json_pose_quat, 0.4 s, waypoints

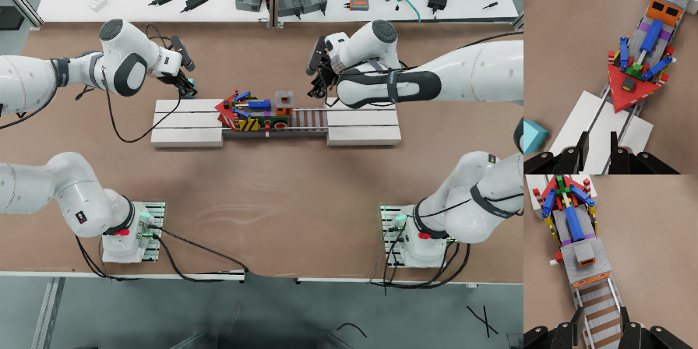R 418 -139 260, 20 35 -91, 94 -32 8, 42. L 414 283 264, 18 -34 -92, -89 -46 0, 26. Camera -248 14 1157, 36 2 -93, 1 -100 -2
{"right": {"position": [0.418, -0.139, 0.260], "rotation": [0.086, -0.791, -0.576, -0.189], "gripper": 0.042}, "left": {"position": [0.414, 0.283, 0.264], "rotation": [0.101, 0.837, -0.509, 0.170], "gripper": 0.026}}

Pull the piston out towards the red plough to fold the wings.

{"right": {"position": [0.414, -0.142, 0.267], "rotation": [0.117, -0.817, -0.534, -0.183], "gripper": 0.041}, "left": {"position": [0.408, 0.278, 0.268], "rotation": [0.114, 0.827, -0.520, 0.183]}}
